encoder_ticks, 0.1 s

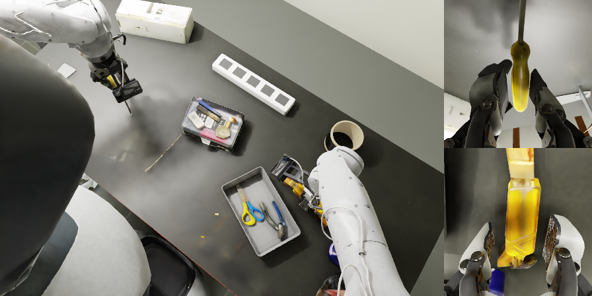R joints 4 -50 -27 -75 -29 -41 48, 465 -272 21, 1 1 -100, 100 -6 1, 57. L joints -31 -33 48 -101 58 -56 -20, 384 337 121, 0 0 -100, -93 37 0, 18. Camera 154 -204 961, 28 21 -94, 60 -80 0
2093,1481,1742,1198,1723,1577,2598,57,1693,1678,2593,902,2705,1408,1823,18

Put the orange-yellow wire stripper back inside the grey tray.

2081,1474,1740,1211,1714,1580,2588,58,1693,1678,2593,902,2705,1408,1823,0
